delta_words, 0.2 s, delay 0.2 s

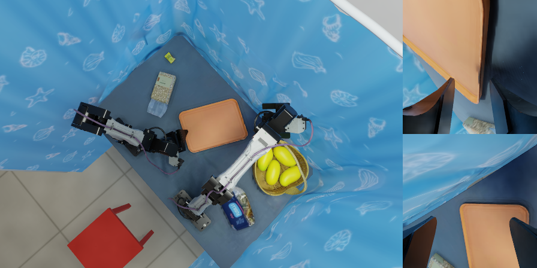R 276 1123 242, 39 81 45, 10 44 -89, 86. L -90 1323 202, 65 73 21, -71 68 -18, 41. Camera 1356, 0 99 15, 100 0 0

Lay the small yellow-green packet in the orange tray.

R right 6 up 40 near 11 tipaway 3 cw 1 tipright 4 open 1 L left 30 up 28 away 9 tipnear 2 ccw 2 tipleft 12 open 17
